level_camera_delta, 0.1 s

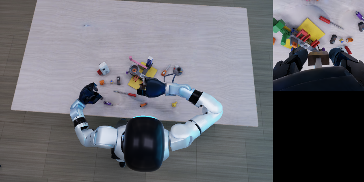R 45 806 205, -31 90 31, -93 -21 -31, 39, tips -19 67 128, -18 114 127, -51 51 53. L -205 796 174, 72 -68 -14, 25 7 97, 23, tips 2 67 126, 3 97 131, 43 43 56. Camera 996, 0 97 23, 100 0 0

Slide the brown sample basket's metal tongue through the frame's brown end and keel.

R501496501501500501461m500500500 L500500500500500500506t500500500i500499500
